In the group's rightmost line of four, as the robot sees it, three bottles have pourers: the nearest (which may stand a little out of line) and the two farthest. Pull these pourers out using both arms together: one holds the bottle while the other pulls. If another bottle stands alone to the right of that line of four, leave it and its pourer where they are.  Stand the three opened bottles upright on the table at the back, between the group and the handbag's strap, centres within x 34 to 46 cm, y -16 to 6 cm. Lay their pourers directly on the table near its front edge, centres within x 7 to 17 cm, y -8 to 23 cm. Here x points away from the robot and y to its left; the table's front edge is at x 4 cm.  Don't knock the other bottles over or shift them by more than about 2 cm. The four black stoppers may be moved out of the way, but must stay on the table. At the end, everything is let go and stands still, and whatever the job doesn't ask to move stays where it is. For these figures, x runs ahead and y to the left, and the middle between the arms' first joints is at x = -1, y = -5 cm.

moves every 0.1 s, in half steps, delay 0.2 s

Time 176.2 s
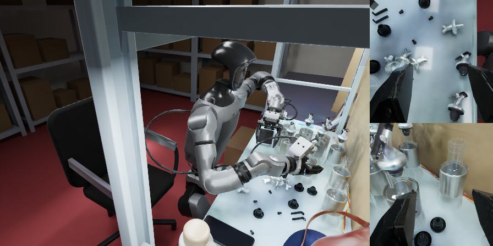C527 R603617402590522539540500408055e520617379 L575616428473571435407498537055e581575504

R465500528503488501500 L558442494479488503500
R457504535503486501500 L572434495475482504500
R470504525501490502500 L554448495480486502500
R472504529503490501500 L557454496482486501500
R468506533501488502500 L565452499480484502500
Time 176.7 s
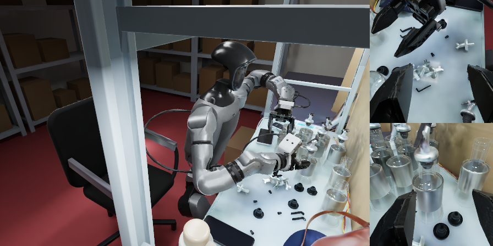C527 R597617408586521546548500412055e515618379 L584606427475562425405499531055e578574506

R463508541501484502500 L582444501476480502500
R472504529501488502500 L560458502482484501500
R480506531503492501500 L561460503482484501500
R483506539503492501500 L568458504480484502500
R481508549501490502500 L583452505476480502500
